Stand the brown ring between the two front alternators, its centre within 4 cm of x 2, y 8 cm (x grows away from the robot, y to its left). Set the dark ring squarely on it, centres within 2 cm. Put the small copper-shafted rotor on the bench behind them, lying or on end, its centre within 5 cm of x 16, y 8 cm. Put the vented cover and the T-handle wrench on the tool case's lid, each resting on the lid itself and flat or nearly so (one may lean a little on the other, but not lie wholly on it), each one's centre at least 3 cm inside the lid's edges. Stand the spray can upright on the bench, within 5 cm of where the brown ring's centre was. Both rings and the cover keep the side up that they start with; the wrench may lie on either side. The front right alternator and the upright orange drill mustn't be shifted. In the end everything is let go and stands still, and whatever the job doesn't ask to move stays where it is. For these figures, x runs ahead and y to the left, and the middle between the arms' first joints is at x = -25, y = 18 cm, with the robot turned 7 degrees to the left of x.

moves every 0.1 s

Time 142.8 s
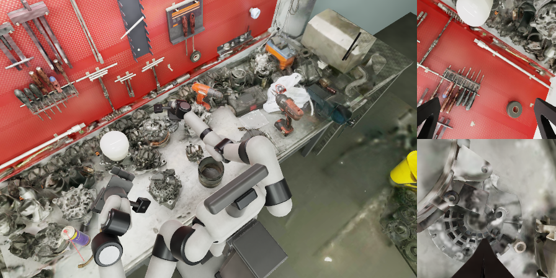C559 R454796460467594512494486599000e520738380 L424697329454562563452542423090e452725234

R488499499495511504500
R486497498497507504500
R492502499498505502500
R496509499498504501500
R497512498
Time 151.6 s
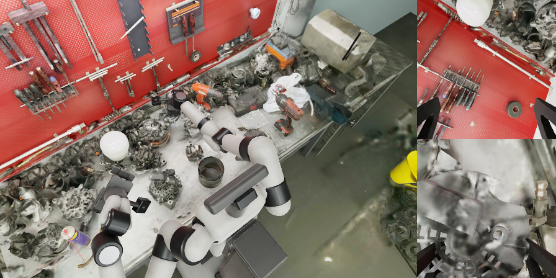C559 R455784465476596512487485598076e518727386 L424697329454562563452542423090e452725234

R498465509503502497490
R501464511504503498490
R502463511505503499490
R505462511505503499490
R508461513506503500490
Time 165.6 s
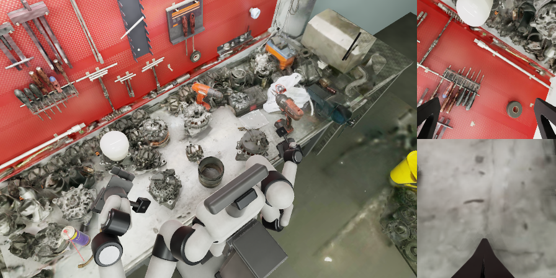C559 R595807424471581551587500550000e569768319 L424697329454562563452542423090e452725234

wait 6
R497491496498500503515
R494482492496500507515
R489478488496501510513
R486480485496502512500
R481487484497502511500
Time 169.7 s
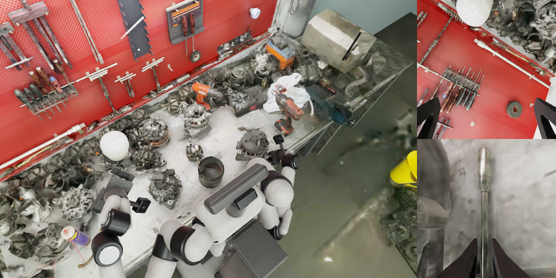C559 R579807410449575543585534541014e567767311 L424697329454562563452542423090e452725234

R509501510503496495500
R513501511505494490500
R514502512506493488500
R510503508504496491500
R508504505503496493500
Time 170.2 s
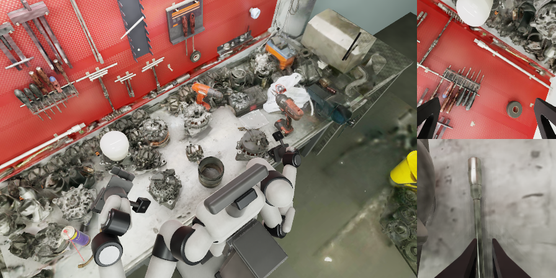C559 R583806415455577545584519551014e569767313 L424697329454562563452542423090e452725234

R509505505504496492500
R510505504504496491500e495501500
R508505503503496493500e492502501
R506504503503497495500
R505503505503496495500
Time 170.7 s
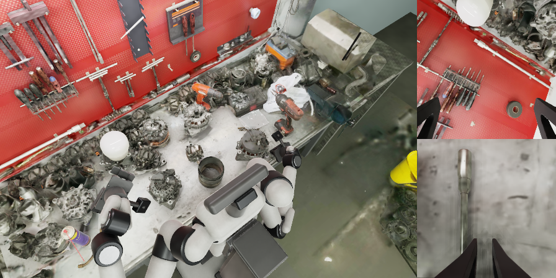C559 R587807417462580547581505558014e569767312 L424697329454562563452542423090e452725234

R506503505503497494500
R505504503502499496500e492502502
R502503501e492503503
R500502500
hold
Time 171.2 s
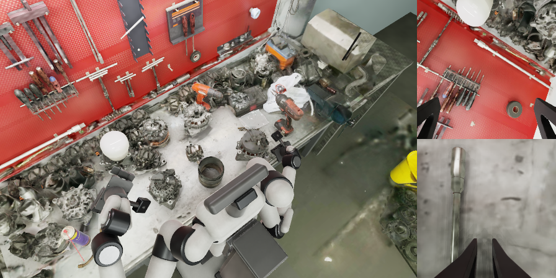C559 R588807418465580548581499559014e568767313 L424697329454562563452542423090e452725234

hold
hold
hold
hold
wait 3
R500495500500500500507
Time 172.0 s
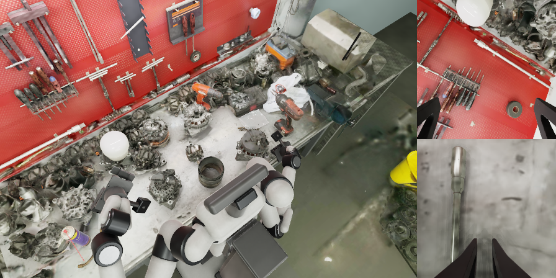C559 R588807418465580548580500560015e567767313 L424697329454562563452542423090e452725234

R500489499500499501507
R497486498499499502505
R493486497498499503500
R487491495497498506500e497501501
R488495494497498506500e497501500
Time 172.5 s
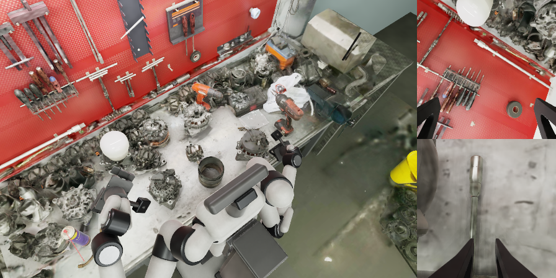C559 R585804416458580544578507562020e567767313 L424697329454562563452542423090e452725234

R492497496498500504500
R495501498
R495504498499500502500
R496505498
R497506498
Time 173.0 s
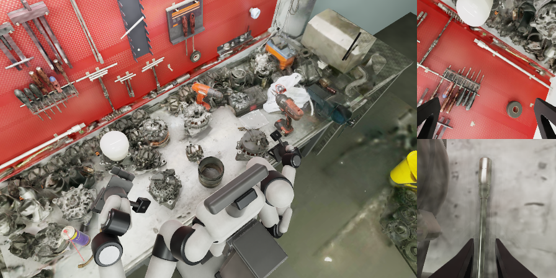C559 R583804415456579542578511562020e566767313 L424697329454562563452542423090e452725234

R498508499
R498508499
R500506500
R500505500500500501500
R500503500
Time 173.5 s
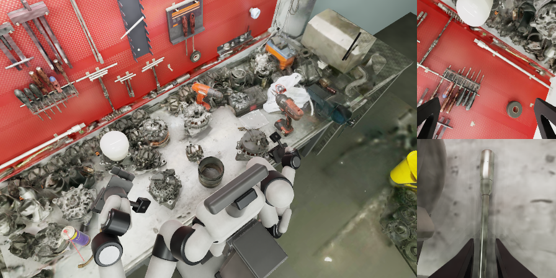C559 R583807415455579542578512562020e566768313 L424697329454562563452542423090e452725234

hold
hold
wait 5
R499501500500500500480
R499501500500500500480
R499501501500500500492
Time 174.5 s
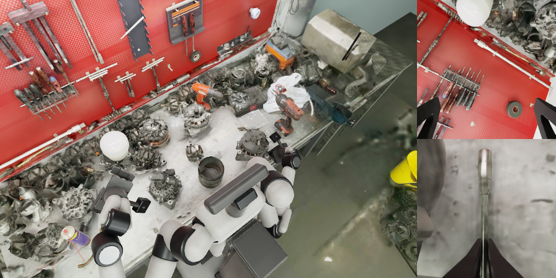C559 R583807415455579542578512562007e566768313 L424697329454562563452542423090e452725234

R499500501500500500494
R499500500500500500494
R499501500500500500494
hold
hold
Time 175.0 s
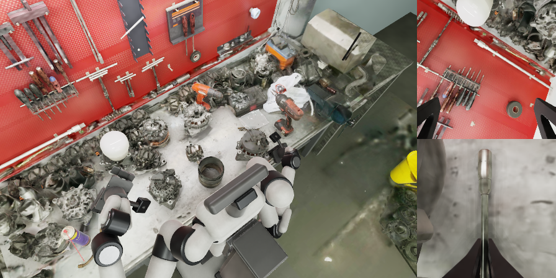C559 R582807415455579542578512562007e566768313 L424697329454562563452542423090e452725234

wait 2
R501496501
R503491502
R506482507499502500494
R508475511499503499494
R506468520501503498494
R504466524501504497494
